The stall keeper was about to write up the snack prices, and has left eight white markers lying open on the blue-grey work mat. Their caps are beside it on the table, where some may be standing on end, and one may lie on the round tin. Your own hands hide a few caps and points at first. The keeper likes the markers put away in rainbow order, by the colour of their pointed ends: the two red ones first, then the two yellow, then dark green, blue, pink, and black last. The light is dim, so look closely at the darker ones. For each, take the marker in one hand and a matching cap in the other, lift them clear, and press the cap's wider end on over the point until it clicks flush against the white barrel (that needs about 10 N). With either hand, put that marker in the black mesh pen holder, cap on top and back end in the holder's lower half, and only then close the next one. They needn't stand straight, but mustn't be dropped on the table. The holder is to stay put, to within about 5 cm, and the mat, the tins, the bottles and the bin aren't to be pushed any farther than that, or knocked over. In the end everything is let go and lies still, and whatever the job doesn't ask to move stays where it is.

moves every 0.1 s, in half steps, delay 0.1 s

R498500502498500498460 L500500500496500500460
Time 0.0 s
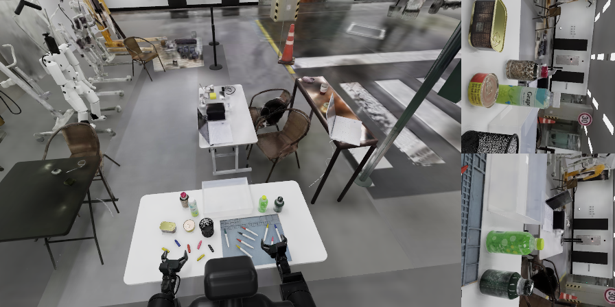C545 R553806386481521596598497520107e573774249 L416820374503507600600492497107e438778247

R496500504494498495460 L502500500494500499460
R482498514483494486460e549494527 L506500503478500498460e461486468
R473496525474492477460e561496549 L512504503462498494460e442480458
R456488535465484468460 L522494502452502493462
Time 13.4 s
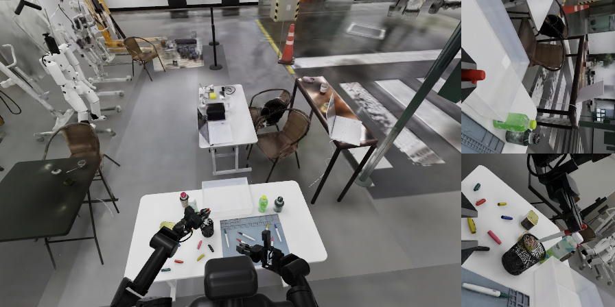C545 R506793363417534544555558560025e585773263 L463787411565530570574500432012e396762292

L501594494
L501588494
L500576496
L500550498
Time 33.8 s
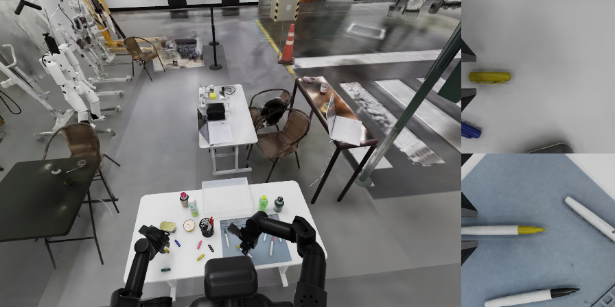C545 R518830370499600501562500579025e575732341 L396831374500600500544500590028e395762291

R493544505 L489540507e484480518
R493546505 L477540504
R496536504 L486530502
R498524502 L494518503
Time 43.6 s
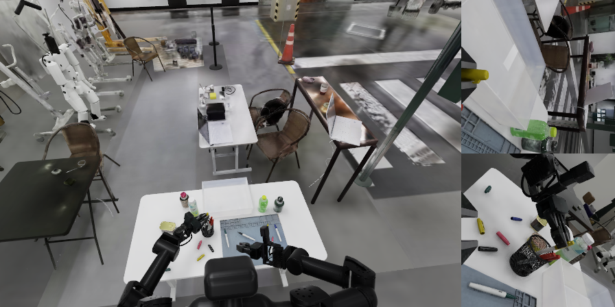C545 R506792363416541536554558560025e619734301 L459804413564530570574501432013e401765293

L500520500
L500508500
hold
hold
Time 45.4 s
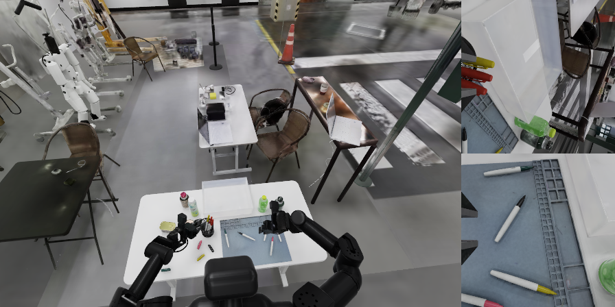C545 R542808390467593515594534497025e607729321 L454802402562540567578471445028e393762285

R541590533474534461500e420546548 L493496469448472474500
R517582514478532465500 L493496469450470475500
R506556505486520476500 L493498469452468475500
R500532498493510487500 L493500469452466475500
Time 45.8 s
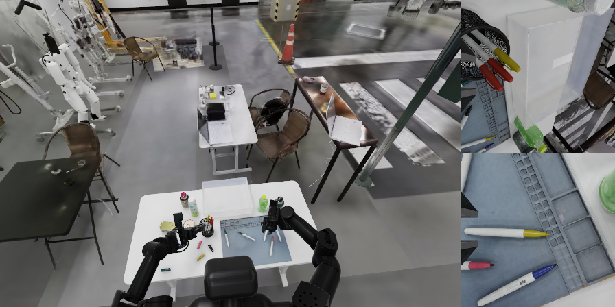C545 R550825397496600502596505471025e593737331 L453802395557554561578441480028e396765283

R506514501497506494500 L493508469452464477500e552538485
R498506500 L493516469452462477500e554538480
L497522468454460477500
L496530465454458479500
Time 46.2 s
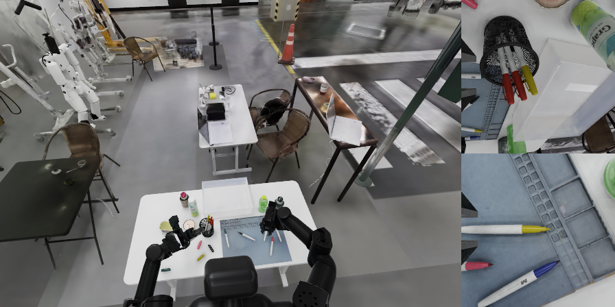C545 R550828397500600500595500468025e589738333 L452803388551566555566429523028e405771280

L500530462456458479500
L500530462456456481500
L500530462458454483500
L502528464460454484500
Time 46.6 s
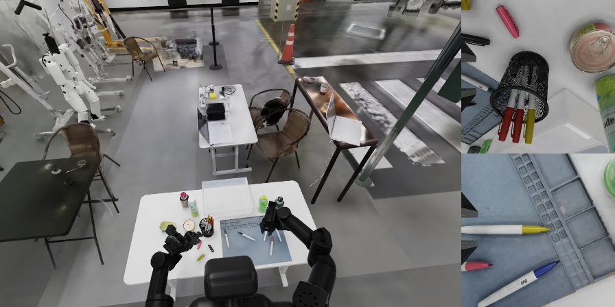C545 R550828397500600500595500468025e589738333 L451810381543578546539439569028e417777273

L502528464459452486500e533510471
L502528464461450486500e523506476
L505530458463452490500
L506530460463448490500
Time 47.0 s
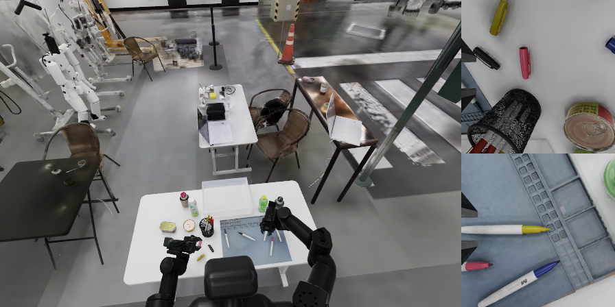C545 R550828397500600500595500468025e589738333 L450816375536586538507457590028e425780269

L508526465465446490500e547506497
L508526467467446492500e532504505
L505526470468448497500
L510524479470448495500
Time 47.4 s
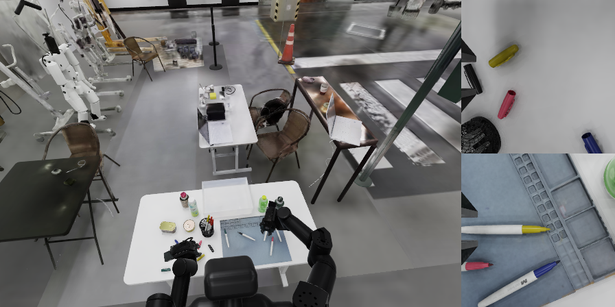C545 R550828397500600500595500468025e589738333 L449822367526593527466483593028e434781269

L507522491474454497500e424486570
L496520498477458506500e429480583
L497510506487474507500
L499502508496490504500
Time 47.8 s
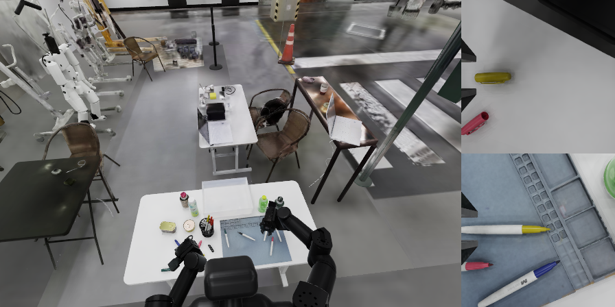C545 R550828397500600500595500468025e589738333 L450827364521596518437499577028e425779280

hold
Le487496511
Le487496509
L496498504
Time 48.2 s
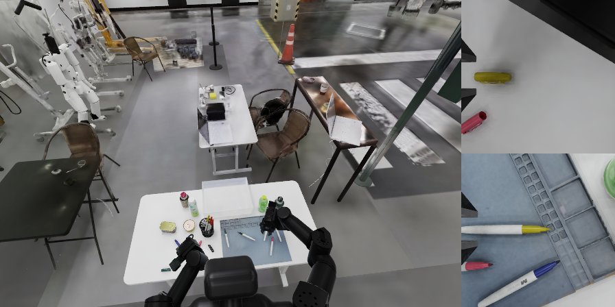C545 R550828397500600500595500468025e589738333 L450827365519597517434500575028e424778283

hold
hold
hold
hold
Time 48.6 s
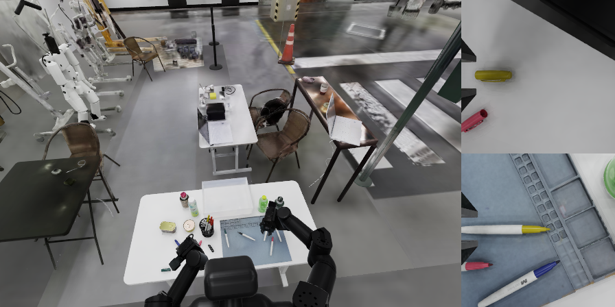C545 R550828397500600500595500468025e589738333 L450827365519597517435500576028e424778284

hold
hold
hold
R502504500 L500504500
R502506502 L500506500
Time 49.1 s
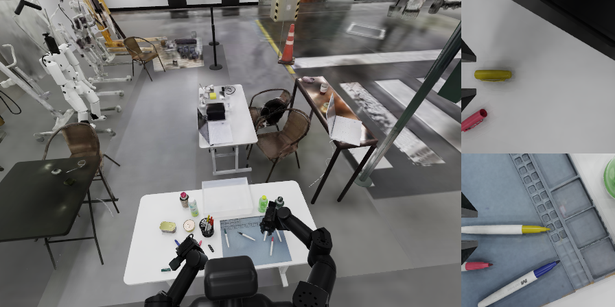C545 R550828397500600500595500468025e588738333 L450827365519597517434500575028e424778284

R503522506 L500522498498498500500
R505534511 L500536496e492498497
R507540513 L501546492e489498495
R508542515500500498500 L494546495500498500500
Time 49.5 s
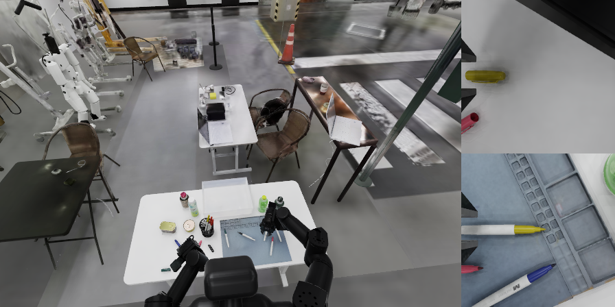C545 R551833398499600500595501468025e585739334 L450832365519597517434500575028e424778283

R507530511 L496534496
R505518507 L501524492
R504508504 L500510496e492498503
L502504496e487496505
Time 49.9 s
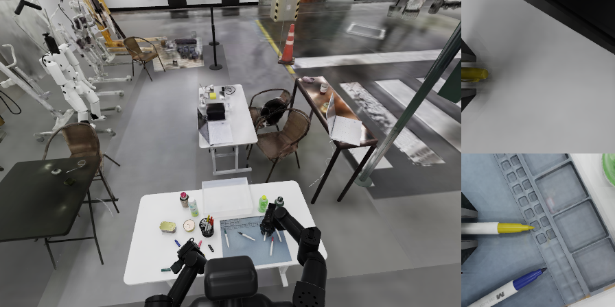C545 R552839400500600500595500468025e579741336 L450839364520597517433500574028e424778282

R502500502502498500475 L498498502500502502472
R502500502502498500475 L500498502500502500472
R498500498500500500485 L500500500500500500484
R498500498500500500490 L500500500500500500488
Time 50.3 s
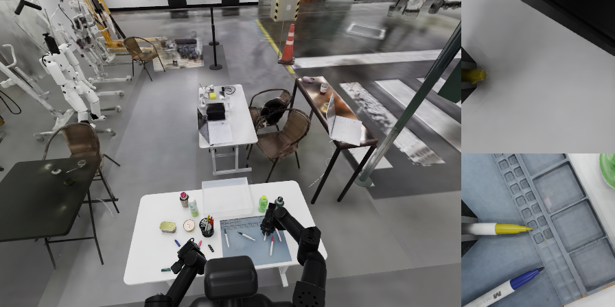C545 R552839401500600501595500468011e579741336 L450839364519597517433500575013e422778283

R498500498500500500489 L500500500500500500488
R502500500500500500489 L500500500500500500488
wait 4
R500490500 L500490500
R500480500 L500480500
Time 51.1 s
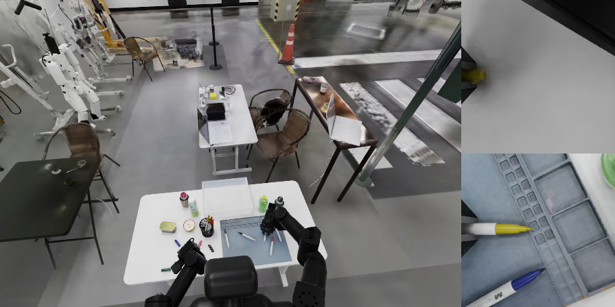C545 R552839400501600500595499468011e580740336 L450838364519597517433501574014e422777283

R498456504 L500456502
R497436506 L500438502502504500490
R495442508505494509490 L501438506506518499490
R493456505507490513490 L499448506510528499490e441478508
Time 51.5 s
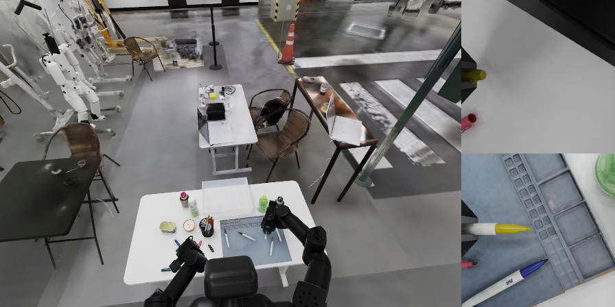C545 R552830400500600500595500469011e585738335 L450829364521596516435501576014e417776285

R490460497510486517490 L503448506514544498490e430472498
R481456494514484524490 L509440509518556498490
R470456483514482524490 L517434514522558498490
R457458473514480524490 L527436513523560496490
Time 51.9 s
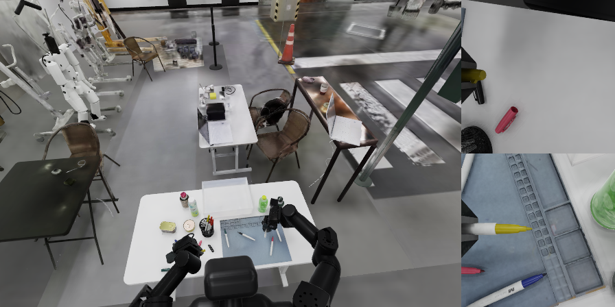C545 R549822399486599507597516479011e594735331 L453818365529594518465493593014e405771285

R445458466516480524490 L534434518526560497490e440458516
R445458466518482524490 L534434522528558497490e441452524
R446456464518482524490 L534430524530558499490
R446456464518482524490e532506461 L536432524532556499490
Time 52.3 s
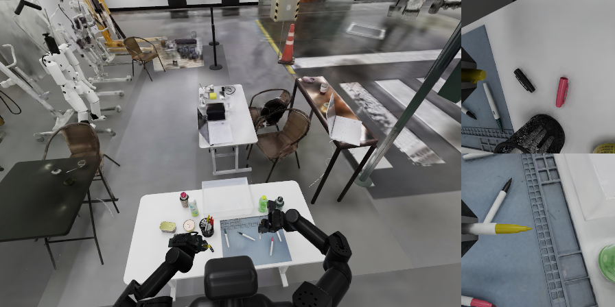C545 R537812392465592516593536498011e604734323 L462803369543588520513473595014e394763287

R445456466520482522490e528508463 L537432526534554498490
R446458464520482522490 L535434526534554498490
R446456464520482522490 L535432526536554500490e478460540
R446458464520484522490 L535432528538552500490e483460544
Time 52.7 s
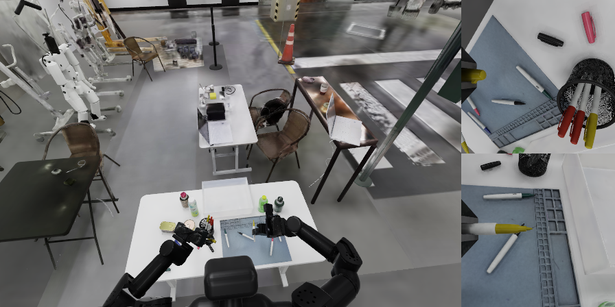C545 R528804386450584523587548514011e609734317 L471791372552583521544453576014e390757292

R446466464522486520490 L535442526540550500490
R446476462522486520490 L539450526540550498490
R446486458522484520490 L540468524540550498490
R448494460522486520490 L541480527544548499490
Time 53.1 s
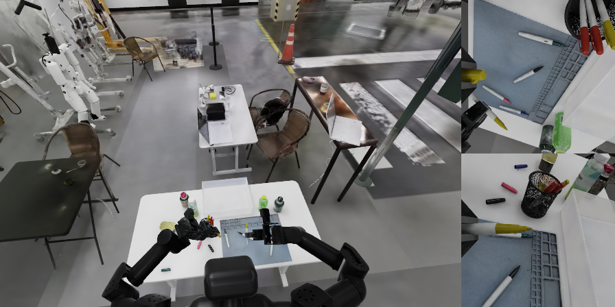C545 R516798380436570530576556532011e613735311 L479780376562575523566435537014e390752301

R446498460522488520490 L542492525544546499490
R446502456522488520490 L544496523544544499490
R446504456522488518490 L544496523546542499490
R448504458522490518490 L546496521546544499490
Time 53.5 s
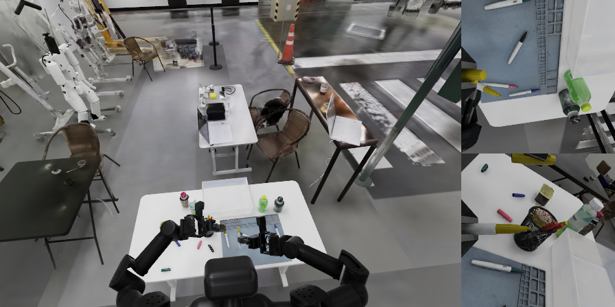C545 R505797373423552536563558551011e614739305 L489778382572565525570430483014e395750310

R456502463516492516490e490536477 L540496518544540501490
R465504468513494511490e490532479 L538494518542534501490
R479498486507496509490 L527494511528522499490
R489498491 L520492504516514498490
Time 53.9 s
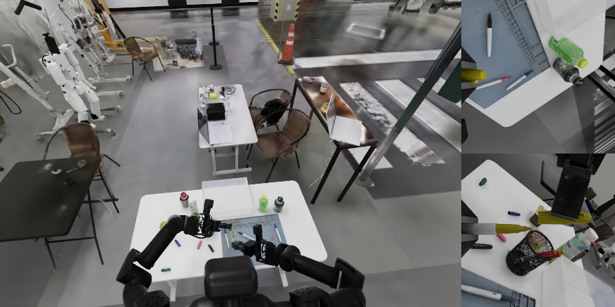C545 R497797367417541537555558560011e612744302 L496778385578558525561440449013e399750314

L510498499508508499490
L504498496
hold
hold
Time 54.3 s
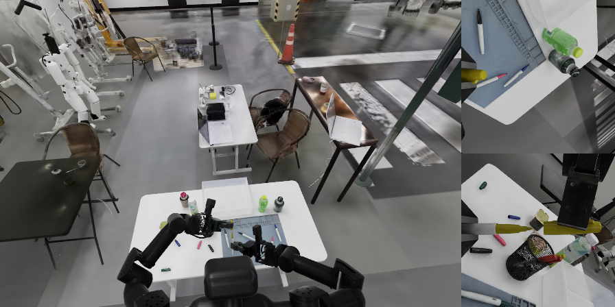C545 R497797367416541537555558560011e612745302 L497778385579557524559442445014e399750315

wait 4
L500502500
hold
L501510494
L499516488
L501528476
L501532470
L502538466
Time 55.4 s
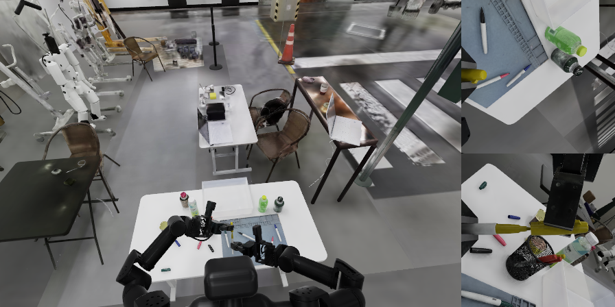C545 R497797367417541537555558560011e612745302 L497781382579557524559442444014e398751312

L500536466
L498536466498500502490
R500498504 L499540458496502504490
R502498502 L496536461496502504490
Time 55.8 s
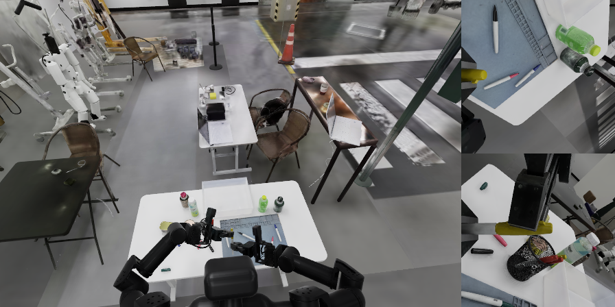C545 R497797366416541536555559560011e612745302 L497786377579557525559442444013e396753308

R501496508 L497542455493504505490
R503492512 L498538460493504505490
R504488519506504501490 L498538462493506505490
R506486521506504503490 L500534466493506505490
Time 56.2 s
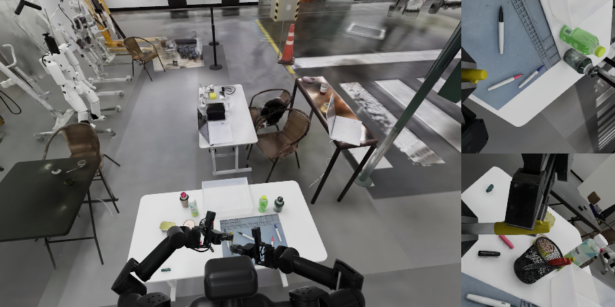C545 R496799363416543534554559560011e612745301 L497788374578557525560443444013e395754305

R505484525506506503490 L499532470491504505490
R505482527508506503490 L501530472492504503490
R507482527508506501490 L501530472494506503490
R507480527506506501490 L501530472494504503490
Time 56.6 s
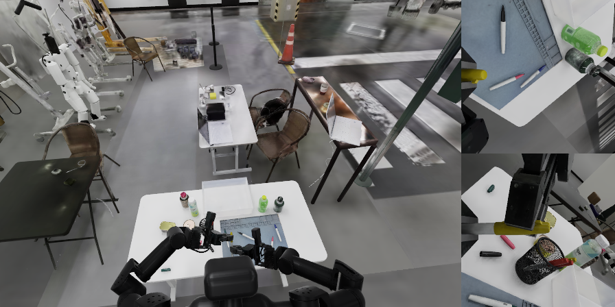C545 R496800363416542534554559560011e612746301 L497789373578557525559443444013e394754304

R507480527506504503490 L499528472493504505490
R505480527506504503490 L499528472493504505490
R505480529508506503490 L499528474493504505490
R505480529508506501490 L499528474493504505490
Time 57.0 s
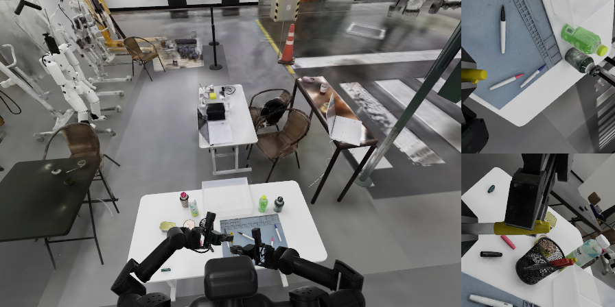C545 R496800363416542534554559560011e612746301 L497789373578557525560443444013e394754304

R505480529506506501490 L500520484494504503490
R505480529506504503490 L501512492494504501490
R507480529506504503515 L503496510498502502490
R507482527506504501516 L505482529500500500490
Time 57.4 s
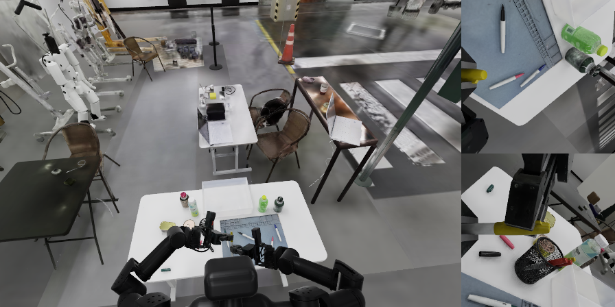C545 R496799364416542534554559560012e612745301 L497788374578557524559442444013e395754305

R512484515506504501512 L501486526502498500490
R515502490 L498486522506498501490
R528494479 L472488531515498506490
R543484474 L450482549525496509490
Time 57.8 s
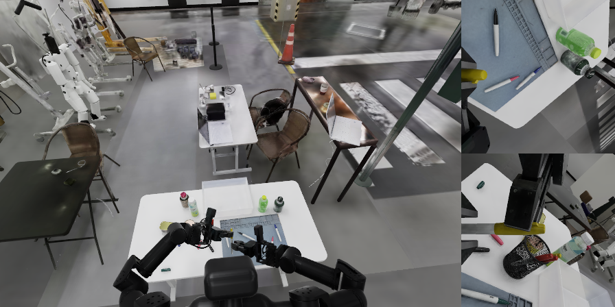C545 R499795366417540538555558560025e614743300 L496787378577558526560445443013e395752308

R537488478 L424478570536494516490
R520494484 L411476583542494521490
R507500489 L404480588544492523490
R503502492 L404488584544492525490e477484485
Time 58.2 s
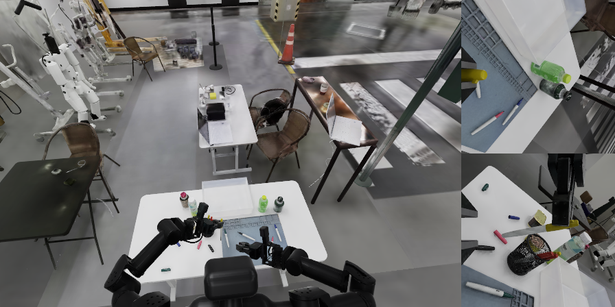C545 R505792364417540538555557561025e618738297 L480783394569557545568470434013e389747306

R499504492 L420498568536496524490e485490488
R499504494 L436502555526496519490
R501504494 L458518534515496512490
R501504494 L476528514507498507490
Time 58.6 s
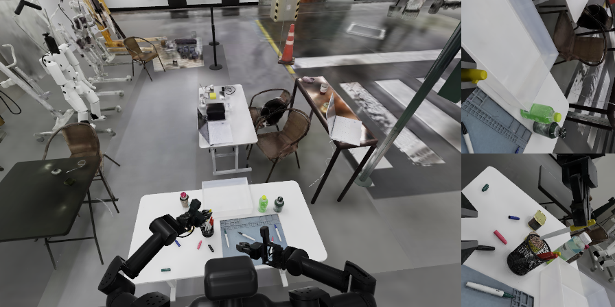C545 R505792364417540538555557561025e618738297 L465782407558554561573498432013e386745304

R499504494 L488554497
R498504496 L491574491
R500502498 L494590485
R500502498 L496594485
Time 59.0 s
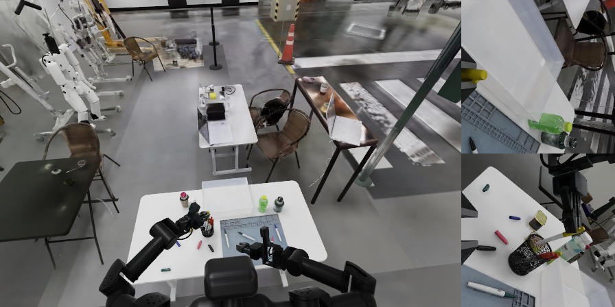C545 R506793363416540538555558560025e618738297 L461792408556554563574502432013e386747302

L496582485
L497570488
L499542494
L501524494
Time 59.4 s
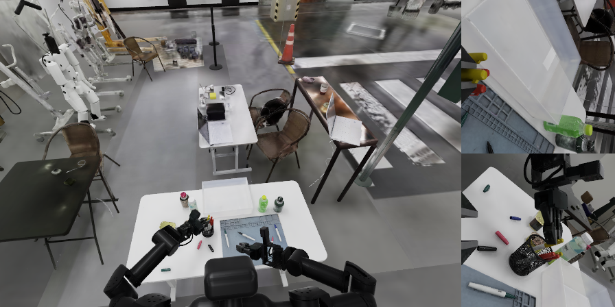C545 R505793363416540538555558560025e618738297 L460806406556554562574501432013e389751300

L502508498
L504506496
L504504498
L502502498
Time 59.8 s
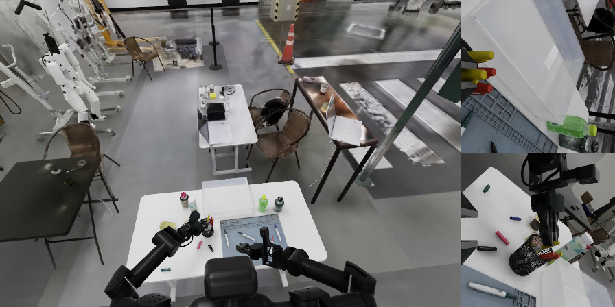C545 R505793363416540537555558560025e618738297 L460808406556555562574501432013e389752300

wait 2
R498500504498500496500 L502502498500500498517
R495500508497500494500 L502500500500500498517
R479496528490504481500 L498498498498500500513
R469496547485508468500 L496492496
R452494567482510458500 L483470486
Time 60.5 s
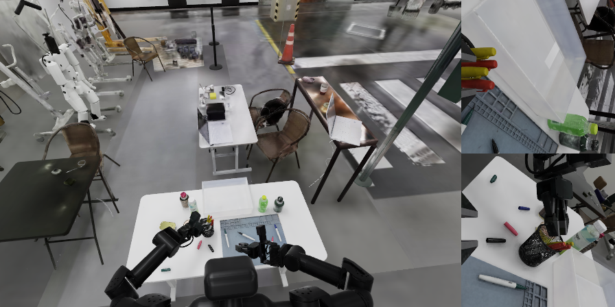C545 R503796366425556535565554553025e612740305 L461808405557555561573499432028e388751298

R447506579479512449500 L468452476
R441532580480512447500 L452456463499502510500
R447568579478514445500 L443466452498504516500
R460602556476516445500 L423480433493510527500
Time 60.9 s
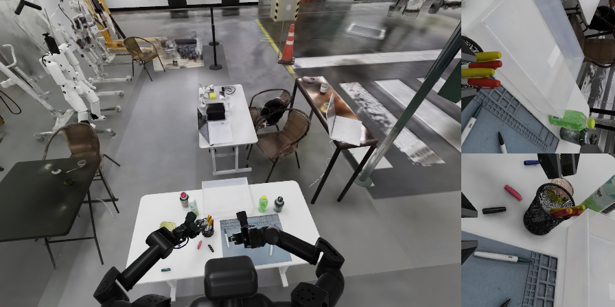C545 R494803379453583530586535538025e594745323 L454801399556557560572502431028e381745294

R473614543478516445500e341518559 L404496417488516539500
R488602521481512454500e368514534 L393500410487520543500
R493580505486512464500 L390502404485522545500
R504546504492508477500 L386520399481524544500
